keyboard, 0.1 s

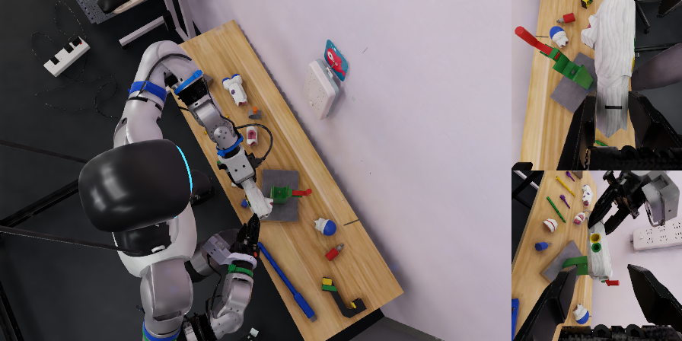R -14 878 118, 14 34 93, 39 -88 26, 58. L -20 913 226, 37 76 -53, -88 11 -47, 32. Camera 1067, 0 96 27, 100 0 0

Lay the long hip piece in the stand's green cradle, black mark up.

R> d3 f2 w2 q1 l2 x1 L> d1 x32
